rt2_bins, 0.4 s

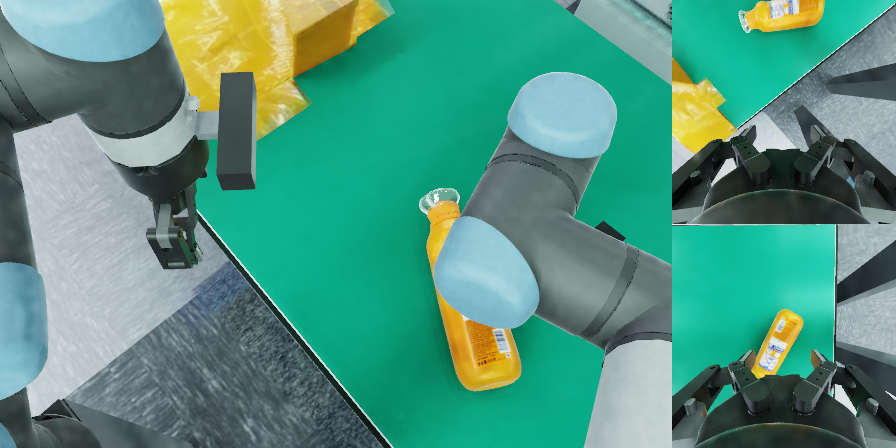R 541 -4 187, -5 -14 -99, -99 12 4, 85. L 328 250 320, 1 1 -100, -68 -74 -1, 85. Camera 249 -26 841, 30 30 -91, 71 -71 0

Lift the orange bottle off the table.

0 151 153 85 118 125 69 0 128 128 128 128 128 128 0
